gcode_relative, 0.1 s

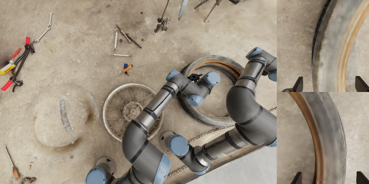R 231 -985 148, 1 0 -100, -6 -100 0, 88. L 261 -492 147, -3 1 -100, -6 -100 -1, 87. Camera 163 -61 1051, 27 -10 -96, -35 -94 0

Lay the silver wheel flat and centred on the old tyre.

T1 G91 G1 X0.5 Y1.5 Z6.1
T2 G91 G1 X-0.2 Y1.4 Z5.6 A0.0 B0.0 C0.0 S87.6
